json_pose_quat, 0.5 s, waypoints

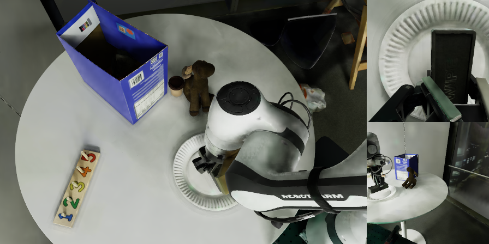R 340 154 58, 0 0 -100, 23 97 0, 48. Camera 213 383 798, 34 -29 -89, -64 -77 1
{"arm": {"position": [0.340, 0.154, 0.058], "rotation": [0.002, -0.116, -0.993, 0.001], "gripper": 0.048}}

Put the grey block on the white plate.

{"arm": {"position": [0.344, 0.159, 0.062], "rotation": [0.002, -0.125, -0.992, -0.001], "gripper": 0.008}}
